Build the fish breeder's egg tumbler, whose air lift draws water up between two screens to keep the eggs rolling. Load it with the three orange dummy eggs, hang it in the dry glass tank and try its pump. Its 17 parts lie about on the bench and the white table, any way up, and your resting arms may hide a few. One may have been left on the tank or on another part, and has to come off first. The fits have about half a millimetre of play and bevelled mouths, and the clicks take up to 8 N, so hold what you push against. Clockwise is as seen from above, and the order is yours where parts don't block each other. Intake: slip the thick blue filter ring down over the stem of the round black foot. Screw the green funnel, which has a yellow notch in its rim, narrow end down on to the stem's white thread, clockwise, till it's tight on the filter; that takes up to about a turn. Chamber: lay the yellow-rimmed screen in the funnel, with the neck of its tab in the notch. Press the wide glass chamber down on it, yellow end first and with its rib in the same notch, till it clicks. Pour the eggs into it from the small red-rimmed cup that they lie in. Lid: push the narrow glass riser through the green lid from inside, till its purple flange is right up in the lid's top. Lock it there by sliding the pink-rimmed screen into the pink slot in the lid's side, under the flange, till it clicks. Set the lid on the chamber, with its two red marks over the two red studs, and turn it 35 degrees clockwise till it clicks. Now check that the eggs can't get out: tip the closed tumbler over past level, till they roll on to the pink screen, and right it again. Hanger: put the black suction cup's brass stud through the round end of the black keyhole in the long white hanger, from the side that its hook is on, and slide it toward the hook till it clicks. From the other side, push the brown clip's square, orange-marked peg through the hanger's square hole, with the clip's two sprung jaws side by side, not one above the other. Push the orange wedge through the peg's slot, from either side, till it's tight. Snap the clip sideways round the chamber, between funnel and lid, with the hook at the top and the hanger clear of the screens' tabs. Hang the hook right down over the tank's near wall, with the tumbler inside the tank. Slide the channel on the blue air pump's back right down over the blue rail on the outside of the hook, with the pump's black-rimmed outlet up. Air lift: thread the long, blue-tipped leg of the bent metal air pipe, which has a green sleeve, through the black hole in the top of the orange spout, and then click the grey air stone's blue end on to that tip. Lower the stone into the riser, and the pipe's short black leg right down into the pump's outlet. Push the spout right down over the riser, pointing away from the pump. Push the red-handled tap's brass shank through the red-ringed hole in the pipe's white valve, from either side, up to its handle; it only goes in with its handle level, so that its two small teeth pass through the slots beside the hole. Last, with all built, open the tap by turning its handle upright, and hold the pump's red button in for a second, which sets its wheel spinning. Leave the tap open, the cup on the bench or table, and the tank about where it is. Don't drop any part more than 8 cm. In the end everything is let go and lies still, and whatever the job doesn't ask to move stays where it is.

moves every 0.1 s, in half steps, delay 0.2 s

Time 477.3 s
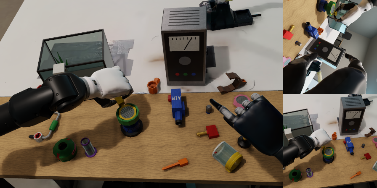C550 R526632338441538571453412508058e579622249 L460660374495598517588496547017e385629334

L491514500493500499490
L491512500
L491512500
L493510499
L493512499
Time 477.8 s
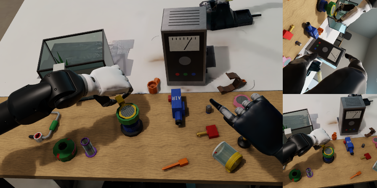C550 R526632338441538571453412508058e579622249 L460660375498599513588495547017e385629333

L493510499
L493510499
L495510498
L495508498
L495508498
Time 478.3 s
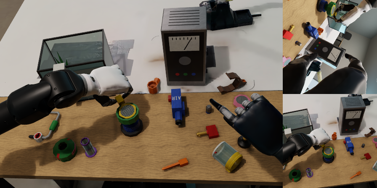C550 R526632338441538571453412508058e579622249 L460660375499599513588495547017e385629333

L495508498
L496508497
L496508497
L495508498
L496506497
L496508497
L496508497
L496508497
L496502497
L499498498
L500492500504502503490
L504484503508504503490
L505478504515508508490
L506474508523512510490
L508470511528514510490
L509468513528514510490
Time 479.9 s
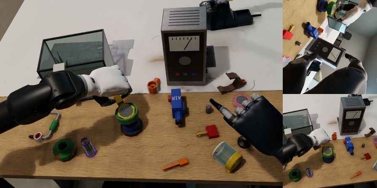C550 R526632338441538571453412508058e579622249 L459660375494598520590497544017e384628334

L510470511523512508490
L512470510518510504490
L512470510513506500490
L511472508510504497490
L512474505507504496490
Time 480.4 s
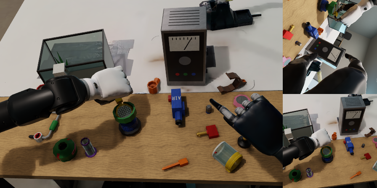C550 R526632338441538571453412508058e579622249 L459659376487593533593500537017e384626335

L510474506507502496490
L510476506506502495490
L513476507506502495490
L510480506
L508486503
